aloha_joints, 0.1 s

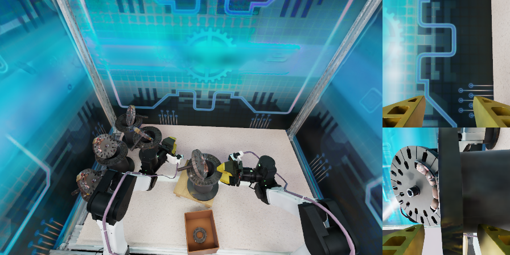R joints 14 96 43 49 -74 88, 314 -61 227, 4 100 -1, -2 -1 -100, 45. L joints -12 111 49 61 17 90, 494 148 183, 87 -49 -3, -3 1 -100, 45. Camera -59 43 895, 68 3 -73, 5 -100 1
[-0.206, 1.932, 0.851, 1.060, 0.298, 1.570, 0.49, 0.241, 1.669, 0.752, 0.861, -1.286, 1.540, 0.48]

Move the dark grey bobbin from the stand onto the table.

[-0.206, 1.932, 0.851, 1.060, 0.298, 1.570, 0.50, 0.253, 1.681, 0.753, 0.880, -1.249, 1.554, 0.47]
